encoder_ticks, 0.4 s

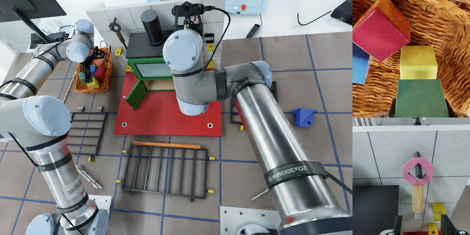R joints 102 -82 99 -158 -100 7, 669 -140 394, 77 -1 -64, 0 -100 1, 46. L joints -82 -136 -62 -83 120 70, 723 485 106, -25 47 -85, -90 -44 1, 50. Camera 160 -198 895, 37 18 -91, 7 -98 -16
3211,1111,3174,251,910,2133,46,1119,496,1345,1106,3409,2846,50

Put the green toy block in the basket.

3211,1111,3174,251,910,2133,46,1118,483,1332,1128,3409,2845,9
